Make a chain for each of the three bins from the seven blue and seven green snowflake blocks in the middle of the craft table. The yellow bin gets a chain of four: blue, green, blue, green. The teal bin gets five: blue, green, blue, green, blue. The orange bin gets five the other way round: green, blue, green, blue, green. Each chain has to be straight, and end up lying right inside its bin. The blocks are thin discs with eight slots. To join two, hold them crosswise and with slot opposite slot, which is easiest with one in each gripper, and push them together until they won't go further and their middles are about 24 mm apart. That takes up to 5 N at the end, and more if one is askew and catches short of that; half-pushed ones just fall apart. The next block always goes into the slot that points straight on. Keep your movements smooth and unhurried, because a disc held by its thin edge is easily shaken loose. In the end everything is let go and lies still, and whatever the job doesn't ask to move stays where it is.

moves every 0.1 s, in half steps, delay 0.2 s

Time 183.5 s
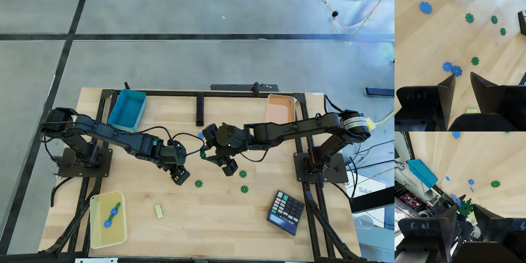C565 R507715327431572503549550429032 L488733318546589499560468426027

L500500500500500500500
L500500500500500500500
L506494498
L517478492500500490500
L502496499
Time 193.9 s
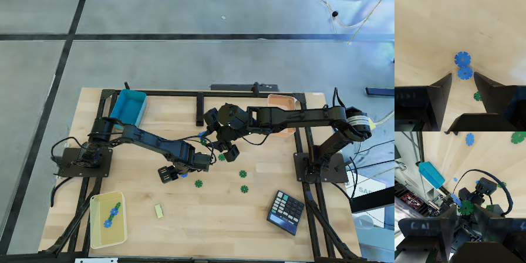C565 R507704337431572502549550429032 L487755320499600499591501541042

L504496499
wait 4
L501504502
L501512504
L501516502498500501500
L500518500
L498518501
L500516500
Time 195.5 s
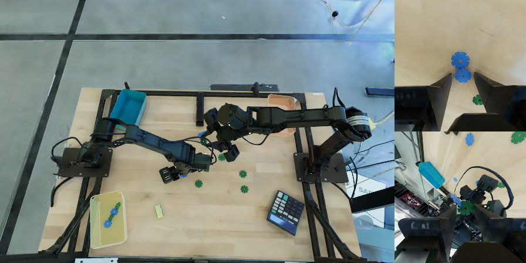C565 R507704337431572502549550429032 L488758321501600499591500542039

L494506499
L493506498
L494506499
L494504499500500503494
L494504499500500503494
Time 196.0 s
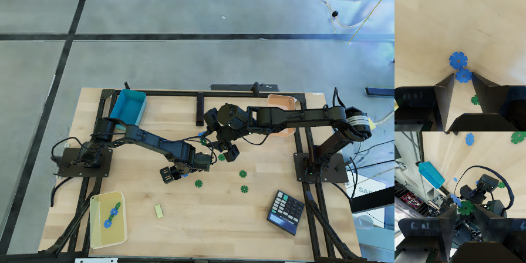C565 R507704337431572502549550429031 L488758321502600499591499542033

L496504501500500503495
L497504500
L497504500
L497504500500500503506
hold
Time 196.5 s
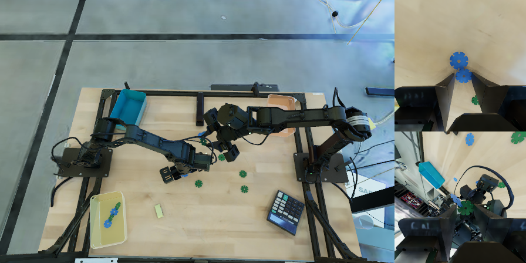C565 R507704337431572502549550429032 L488758321501600499591499542031

hold
L497502500
L500500500
L500500500
hold
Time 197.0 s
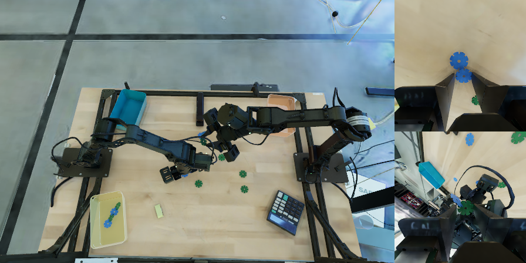C565 R507704337431572502549550429032 L488758321500600499591500542031

hold
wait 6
L500494500
L500486500
L503482500505512491500
L510478503511524481500
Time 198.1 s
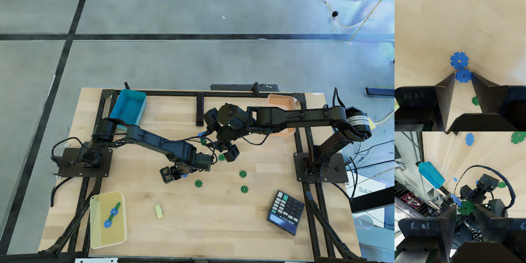C565 R507704337431572502549550429031 L487758321498600499591502542031

L512472503514532479500
L514464504515532480500
L517454505512530480500
L521446507512530480500
L521442507512530480500
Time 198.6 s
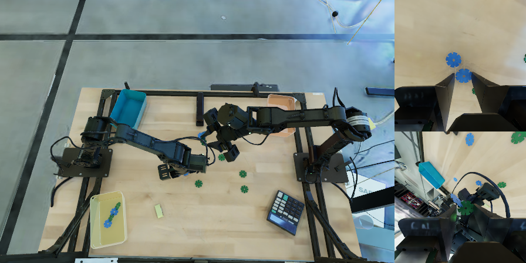C565 R507704337431572502549550429031 L490750321514599506597485518031

L522440505514530479500
L521442504514532479500
L521442504514530479500
L521442504515530480500
L519442505515530480500
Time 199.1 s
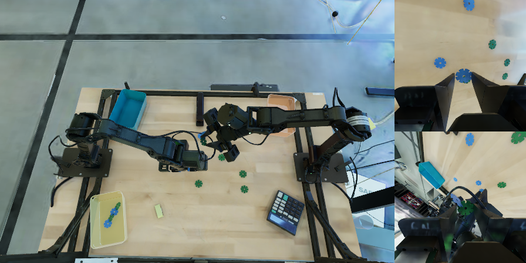C565 R507704337431572502549550429031 L495737322532594510594469489031

L521440504512530480500
L521440504512530480500
L521440504512530480500
L520438502514532479500
L520438502514532479500
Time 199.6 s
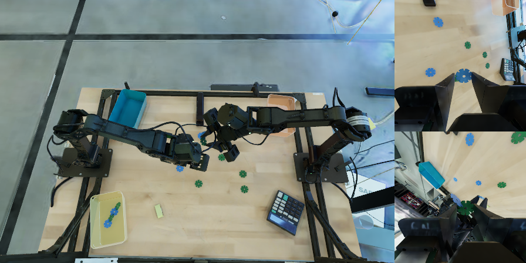C565 R507704337431572502549550429031 L501723323549587509582458462031

L521440504514530479500
L520444502512530480500
L518446501512530480500
L514456502514530479500
L511464501514530479500
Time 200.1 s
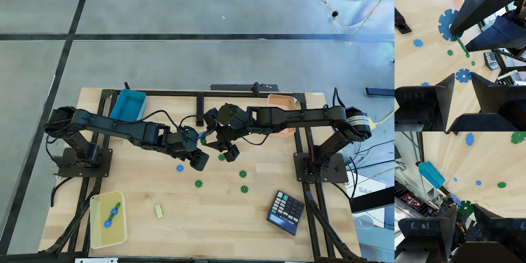C565 R507704337431572502549550429031 L506710324564577502560451437031

L507472499508518488500
L506478501502506496500
L502486503
L502492506
L501496507
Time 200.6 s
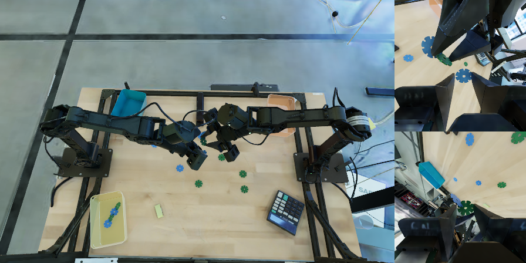C565 R507704337431572502549550429031 L508705324570571497547450427031

L501496507
L501496507
L502496506
L501496502
L500496500
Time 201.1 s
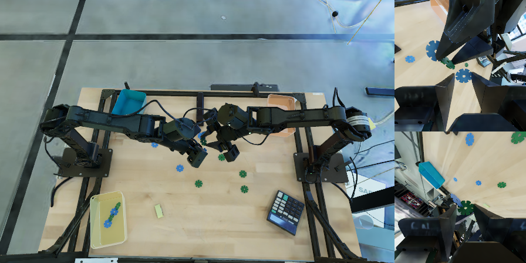C565 R507704337431572502549550429031 L508705326570571497547450427031

hold
hold
hold
L500496503
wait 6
L501500504
L501498507
L501498507
L501500507
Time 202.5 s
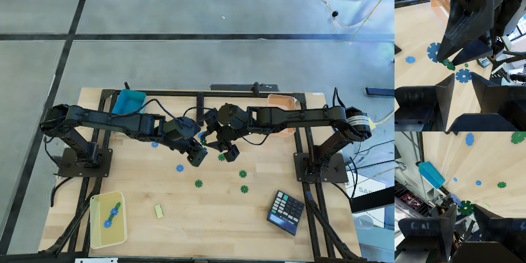C565 R507704337431572502549550429031 L508704327570571497547450427031

L501500507
L499500508
L499500506
L501500507
L501500507
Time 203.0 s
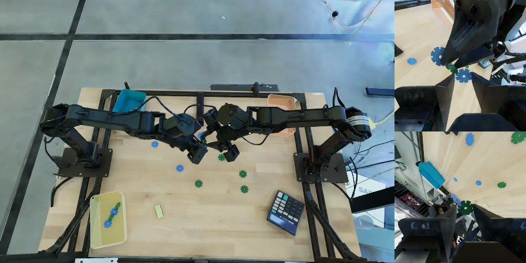C565 R507704337431572502549550429031 L508704328571571497547450427031

L499500508
L499502511
L499500508
L500500510
L500500513
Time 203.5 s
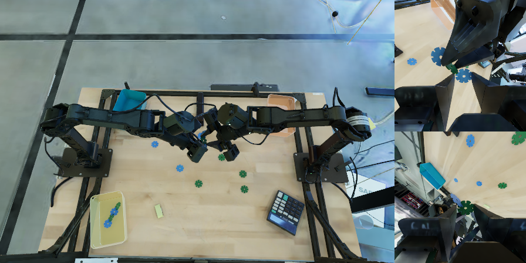C565 R507704338431572503549550428031 L508704329570571495546449427031

L499500511
L500500513
R500502497 L501502517
R500502497 L500500516
R501502494 L502500512
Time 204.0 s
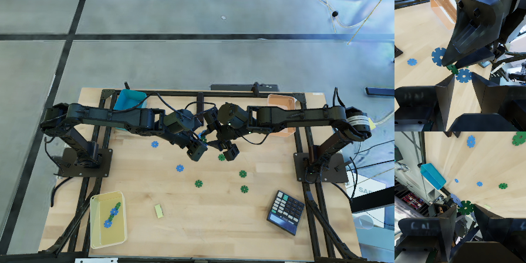C565 R507704339431572504548551428031 L508704330570571494545449427031

R499500493 L502500509
R501500494 L500500510
R499498496 L499502508
R499500496 L501500507
R499500496 L499500508
R499500496 L499500508
R501500494 L501502507
R501500494 L502500509
R501500494 L500500500
R501500494 L501500492
L500502490
L500502490
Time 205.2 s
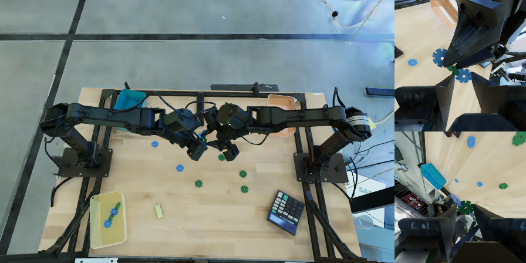C565 R507704338431572504549550429031 L508704330570571495546449427031

L500502490
L499500493
R501498504 L499502493
L500500490
L500500487
